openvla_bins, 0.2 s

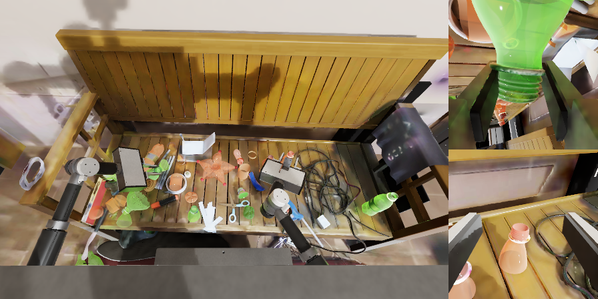R 267 35 872, 45 -52 73, 89 34 -31, 50. L -273 84 863, 54 11 84, -33 -89 33, 23. Base. Head 0 57. Camera 905, 0 -54 -84

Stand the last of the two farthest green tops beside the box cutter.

128 128 128 128 128 128 154 149 154 112 126 148 79 0 128 128 128 128 128
